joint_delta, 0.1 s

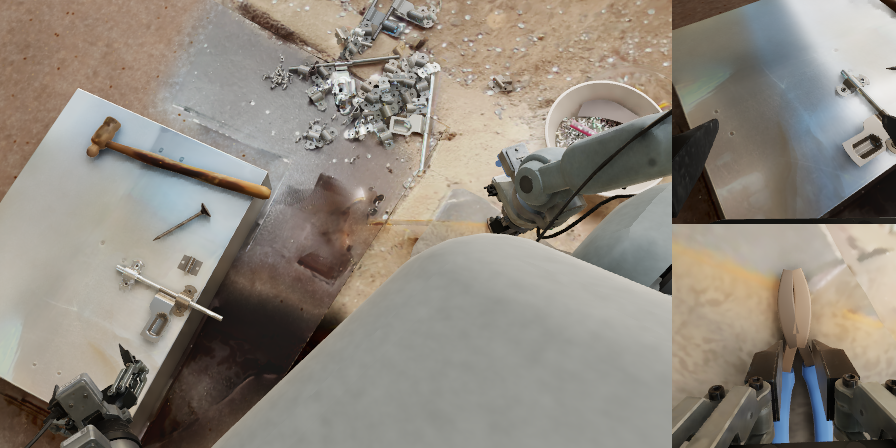R joints -61 18 -38 86 112 -15 21, 143 -462 14, 0 0 -100, -39 -92 0, 21. L joints 93 -77 -28 -116 -10 30 1, 412 203 231, 80 -12 -59, -14 -99 1, 101. Camera 88 17 1200, 23 -22 -95, -68 -73 0

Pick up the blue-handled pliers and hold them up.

R499500499501499502499479
